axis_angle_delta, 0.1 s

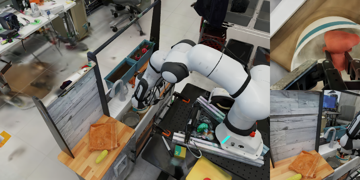R 585 -71 52, 10 -9 -99, 64 77 -1, 23. Camera 88 700 1267, 38 -54 -75, -82 -57 0

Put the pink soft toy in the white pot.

position: 0.7 -0.1 -0.2; rotation: 0.40 -0.39 -0.83 1.2; gripper: 4.0
